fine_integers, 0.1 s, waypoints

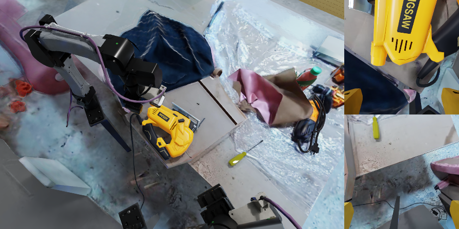R 269 -355 316, 47 0 -88, 1 -100 1, 93. L 229 95 204, 14 -5 -99, -77 -64 -8, 74. Camera 164 -263 776, 21 40 -89, 89 -46 0
26871,-35503,31601,30405,148,7606,9300,22855,9546,20398,-28179,13294,-2300,7430

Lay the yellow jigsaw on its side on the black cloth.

26870,-35503,31602,30404,148,7606,9300,22299,5490,19355,-27345,15160,-1644,6756
